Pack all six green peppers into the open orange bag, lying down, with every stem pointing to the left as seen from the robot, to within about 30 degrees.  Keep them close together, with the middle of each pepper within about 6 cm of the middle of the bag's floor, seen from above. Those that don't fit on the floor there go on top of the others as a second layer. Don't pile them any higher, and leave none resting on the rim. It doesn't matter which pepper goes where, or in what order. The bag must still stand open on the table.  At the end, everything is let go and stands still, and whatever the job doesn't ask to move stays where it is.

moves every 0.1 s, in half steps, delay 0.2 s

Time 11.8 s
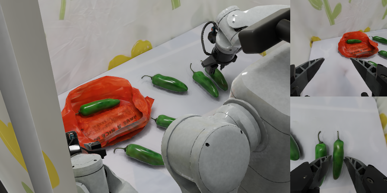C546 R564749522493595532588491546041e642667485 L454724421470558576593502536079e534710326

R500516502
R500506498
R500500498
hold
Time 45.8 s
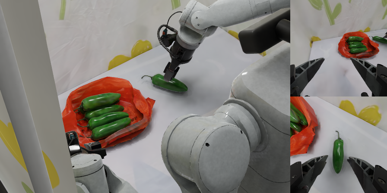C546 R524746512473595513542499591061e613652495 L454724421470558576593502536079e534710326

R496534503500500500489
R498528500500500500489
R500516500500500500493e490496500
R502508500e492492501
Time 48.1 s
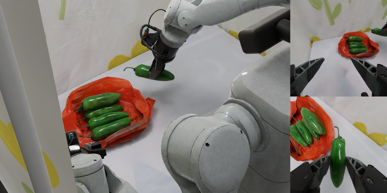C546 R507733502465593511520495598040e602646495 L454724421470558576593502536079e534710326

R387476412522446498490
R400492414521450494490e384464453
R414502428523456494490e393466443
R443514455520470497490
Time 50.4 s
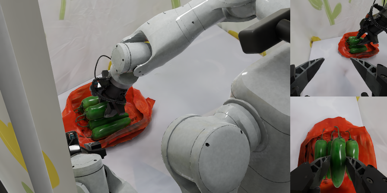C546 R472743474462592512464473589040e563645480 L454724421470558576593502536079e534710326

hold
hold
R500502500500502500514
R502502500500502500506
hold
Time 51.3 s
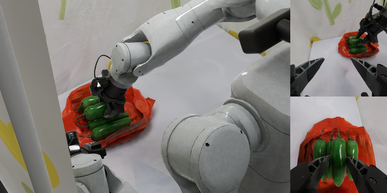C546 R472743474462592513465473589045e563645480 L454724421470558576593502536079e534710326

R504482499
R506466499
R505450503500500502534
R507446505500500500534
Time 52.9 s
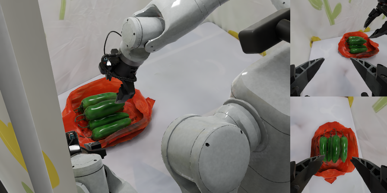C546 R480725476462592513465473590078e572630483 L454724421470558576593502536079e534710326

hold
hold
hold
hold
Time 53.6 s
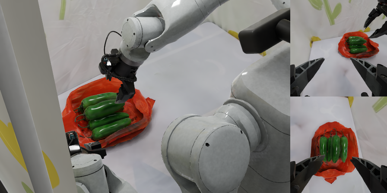C546 R480725476462592512465473590078e572630483 L454724421470558576593502536079e534710326

done
